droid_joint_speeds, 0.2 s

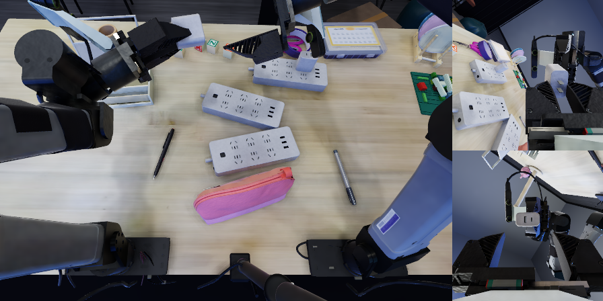R joints 15 114 108 -57 -66 86, 379 39 260, -8 93 -36, -82 -26 -50, 88. L joints 5 88 29 73 60 -74, 364 116 244, 56 -82 11, -45 -19 87, 28. Camera 16 41 522, 40 -2 -91, 1 -100 3

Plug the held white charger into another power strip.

[0.00, 0.02, 0.04, -0.03, 0.00, 0.02, 0.09, -0.01, -0.01, -0.01, -0.01, -0.02, 0.02, 0.88]
